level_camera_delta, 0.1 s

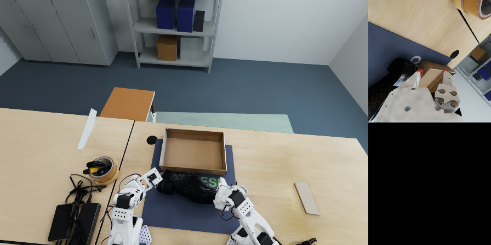R 133 645 193, -16 95 26, -29 21 -93, 70. L -139 637 238, 7 80 60, -56 -47 68, 35. Camera 766, 2 78 63, 100 -3 0

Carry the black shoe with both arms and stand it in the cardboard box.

R500511501496500497499 L503500500500494494499
